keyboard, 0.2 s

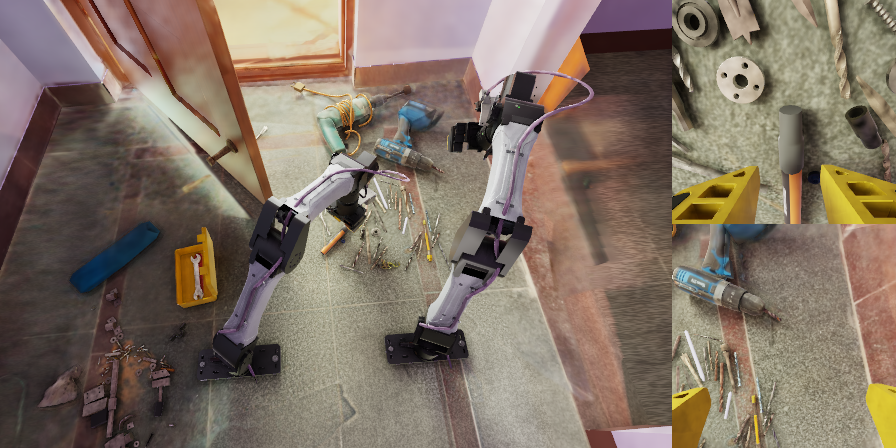R 334 702 589, 2 87 49, 100 1 -7, 94. L 18 922 496, -2 100 -2, 75 0 -66, 35. Camera 964, -1 88 47, 100 1 0

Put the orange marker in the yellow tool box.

L> a2 f4 s2 k1 j1
